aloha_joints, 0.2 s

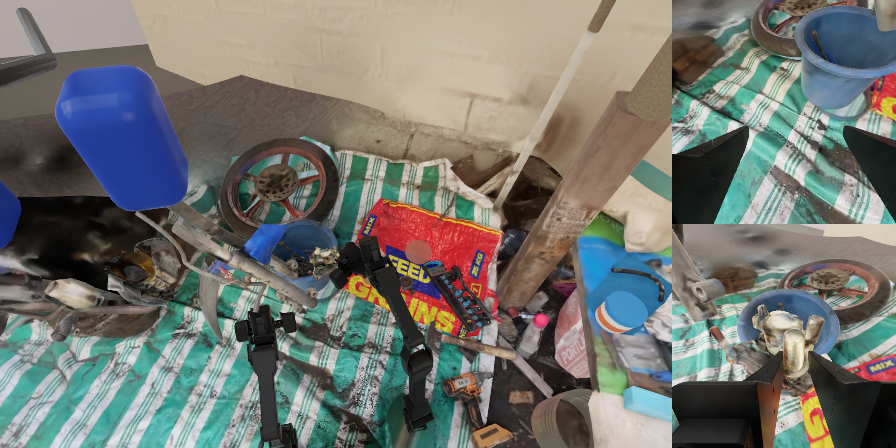R joints 13 107 121 -50 -20 -17, 478 -47 354, 66 51 -55, 63 -77 5, 17. L joints 0 70 74 -45 0 0, 352 220 272, 76 1 -65, 1 -100 0, 86. Camera -207 93 1518, 58 -11 -81, -18 -98 0
[0.001, 1.221, 1.290, -0.779, -0.007, -0.008, 1.00, 0.233, 1.861, 2.113, -0.881, -0.353, -0.303, 0.20]

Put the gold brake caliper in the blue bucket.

[0.001, 1.221, 1.290, -0.779, -0.007, -0.008, 1.00, 0.236, 1.935, 2.214, -0.732, -0.353, -0.184, 0.00]
